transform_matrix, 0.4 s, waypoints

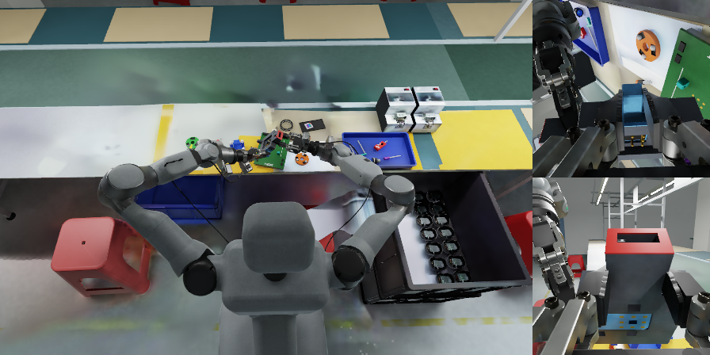R 592 -30 222, 21 96 17, 98 -21 0, 40. L 540 8 173, 35 -80 -49, 8 54 -84, 15. Camera -160 26 1257, 47 -1 -88, -2 -100 0
right matrix: -0.034 0.977 0.211 0.592 -0.166 -0.214 0.963 -0.030 0.986 -0.002 0.169 0.222; gripper: 0.040
left matrix: -0.935 0.078 0.345 0.540 -0.250 0.544 -0.801 0.008 -0.251 -0.836 -0.489 0.173; gripper: 0.015

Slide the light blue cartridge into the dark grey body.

right matrix: -0.029 0.983 0.183 0.582 -0.166 -0.185 0.969 -0.021 0.986 -0.002 0.169 0.221; gripper: 0.027
left matrix: -0.928 0.084 0.364 0.538 -0.265 0.538 -0.800 0.011 -0.263 -0.839 -0.477 0.174; gripper: 0.000
